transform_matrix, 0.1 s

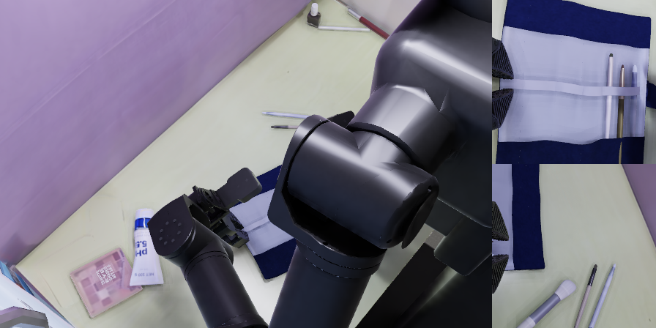R 185 -20 69, 60 -8 -80, -39 -90 -20, 16. L 226 146 17, -16 -40 -90, -93 36 0, 11. Camera -71 500 1220, 29 -36 -89, -78 -62 0
right matrix: 0.701 -0.392 0.596 0.185 -0.431 -0.899 -0.084 -0.020 0.569 -0.198 -0.798 0.069; gripper: 0.016
left matrix: -0.325 -0.933 -0.156 0.226 -0.842 0.361 -0.402 0.146 0.431 0.001 -0.902 0.017; gripper: 0.011

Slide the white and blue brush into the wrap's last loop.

right matrix: 0.699 -0.391 0.598 0.188 -0.428 -0.900 -0.087 -0.023 0.573 -0.195 -0.796 0.070
left matrix: -0.322 -0.934 -0.157 0.224 -0.844 0.358 -0.399 0.148 0.428 0.004 -0.904 0.015; gripper: 0.000
